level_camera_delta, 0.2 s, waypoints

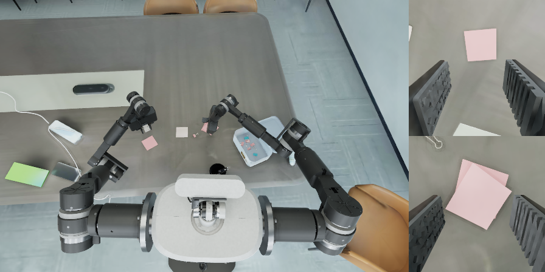R 55 1253 723, -14 95 27, 16 -25 95, 48. L -291 1154 633, 0 100 0, -87 0 -50, 40. Camera 1345, 2 89 46, 100 -2 0

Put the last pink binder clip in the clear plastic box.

R477508492495523508499 L500500500500500500499
